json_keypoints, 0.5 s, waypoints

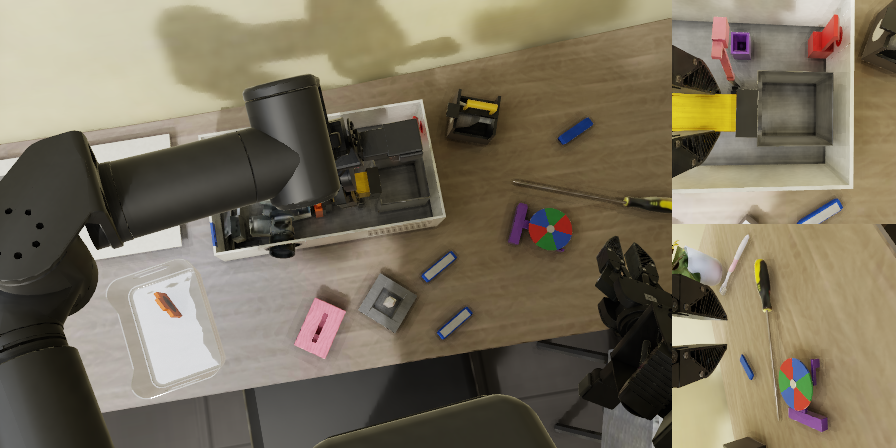R 241 -388 149, 62 -35 -71, 49 87 0, 24. L 409 -19 95, -1 -20 -98, -100 -1 1, 33. Camera 202 34 990, 16 -3 -99, -16 -99 0
{"right": {"points": [167.1, -346.8, 233.6, 230.6, -407.3, 148.8, 252.0, -369.4, 149.0]}, "left": {"points": [410.3, 4.3, 212.8, 382.7, -19.7, 95.5, 435.5, -19.3, 94.9]}}

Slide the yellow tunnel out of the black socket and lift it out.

{"right": {"points": [167.0, -346.8, 233.5, 230.5, -407.4, 148.8, 251.9, -369.5, 149.0]}, "left": {"points": [411.9, 3.6, 251.3, 401.0, -20.9, 133.9, 421.0, -20.8, 133.7]}}
